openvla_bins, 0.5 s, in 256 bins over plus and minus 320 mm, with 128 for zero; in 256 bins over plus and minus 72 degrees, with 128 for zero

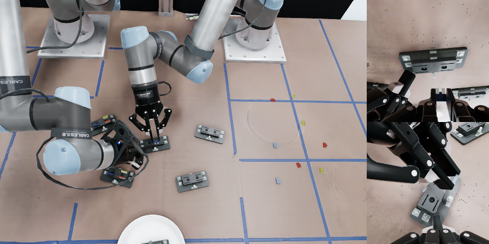R -134 90 839, 43 4 90, 66 67 -34, 0. L -87 47 818, 16 93 32, 98 -19 8, 16. Camera 798, 6 -50 -86

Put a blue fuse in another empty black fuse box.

128 128 128 128 128 128 1 127 128 128 127 127 128 1
